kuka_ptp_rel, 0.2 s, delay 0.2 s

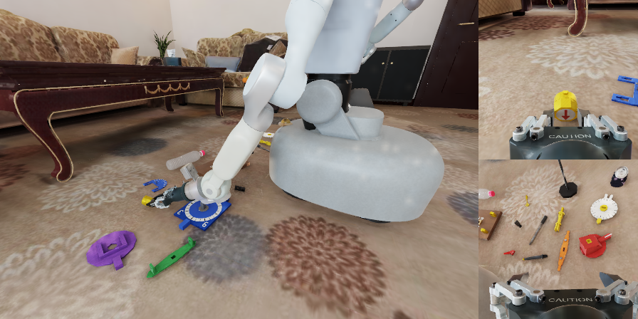R joints -160 53 91 103 59 -12 -50, 86 -535 361, 52 29 -80, 9 -95 -28, 101. L joints 50 -60 17 -34 -64 -36 -7, 485 479 21, 88 26 -40, 28 -96 0, 34. Camera -126 840 474, 47 -78 -41, -86 -52 0

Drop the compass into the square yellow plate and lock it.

R: PTP_REL {A1 -0.82, A2 1.74, A3 0.67, A4 2.66, A5 -3.54, A6 2.98, A7 1.24}
R: GRIP(61.6)
L: PTP_REL {A1 1.66, A2 2.69, A3 1.45, A4 -5.61, A5 2.83, A6 1.11, A7 -4.82}
L: GRIP(0.0)
